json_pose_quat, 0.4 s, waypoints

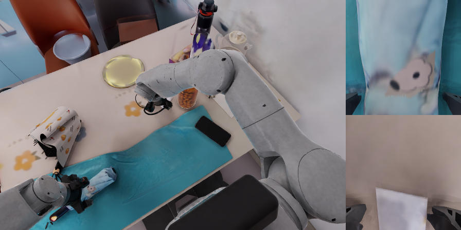R 510 -135 13, 12 -24 -96, 90 43 0, 62. L 290 345 31, 2 -8 -100, -99 -15 -1, 76. Camera 114 33 786, 36 -21 -91, -49 -87 0
{"right": {"position": [0.510, -0.135, 0.013], "rotation": [0.115, 0.527, 0.839, -0.072], "gripper": 0.062}, "left": {"position": [0.290, 0.345, 0.031], "rotation": [0.025, 0.756, -0.653, 0.034], "gripper": 0.076}}

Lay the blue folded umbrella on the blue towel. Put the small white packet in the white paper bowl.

{"right": {"position": [0.510, -0.135, 0.011], "rotation": [0.117, 0.525, 0.840, -0.073], "gripper": 0.039}, "left": {"rotation": [0.026, 0.756, -0.653, 0.034], "gripper": 0.040}}
